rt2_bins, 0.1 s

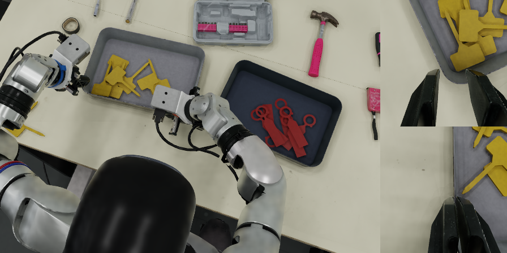R 305 85 37, 5 64 -77, 99 5 11, 3. L 313 287 79, 41 -15 -90, -37 -93 -1, 28. Camera 15 -63 925, 29 9 -95, 30 -95 0

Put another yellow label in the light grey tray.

0 128 128 128 128 128 128 255 122 134 128 127 129 128 184
